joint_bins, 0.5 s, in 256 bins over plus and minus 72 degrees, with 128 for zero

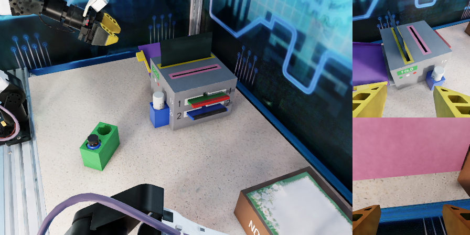R joints -24 121 93 -53 11 -110, 390 -511 43, 6 -23 -97, 100 -5 8, 65. L joints 5 56 50 -21 24 12, 330 264 261, 84 -34 -43, -38 -93 0, 49. Camera 160 -514 658, 32 67 -67, 91 -41 3

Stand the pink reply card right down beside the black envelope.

128 128 128 128 128 128 179 128 128 128 128 128 128 138
